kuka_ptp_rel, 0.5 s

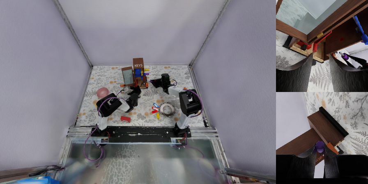R joints 16 103 57 11 -8 96, 451 -115 107, 74 36 -57, -59 -6 -81, 18. L joints -50 113 42 66 -54 -52, 382 35 107, 100 6 -4, 7 -68 73, 40. Camera -173 -1 957, 51 2 -86, 1 -100 -2

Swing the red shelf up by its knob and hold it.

R: PTP_REL {A1 -0.03, A2 0.01, A3 0.01, A4 0.15, A5 -0.03, A6 -0.14}
R: GRIP(0.0)
L: PTP_REL {A1 0.04, A2 -0.27, A3 -0.02, A4 -0.47, A5 0.04, A6 0.02}
L: GRIP(40.3)
